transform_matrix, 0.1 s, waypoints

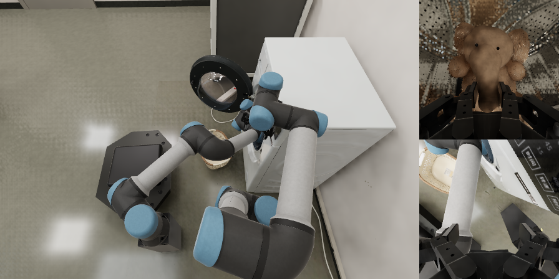R 319 -242 747, -4 1 -100, -66 -75 2, 85. L 577 -504 383, -28 -77 -57, -96 20 20, 30. Camera -167 -11 1503, 52 -3 -85, -7 -100 -1
right matrix: 0.754 -0.656 -0.040 0.319 -0.656 -0.755 0.011 -0.242 -0.038 0.018 -0.999 0.747; gripper: 0.085
left matrix: 0.043 -0.959 -0.279 0.577 -0.603 0.197 -0.773 -0.504 0.796 0.202 -0.570 0.383; gripper: 0.030

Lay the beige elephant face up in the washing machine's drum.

left matrix: 0.036 -0.958 -0.284 0.574 -0.593 0.208 -0.778 -0.507 0.805 0.197 -0.560 0.384; gripper: 0.000
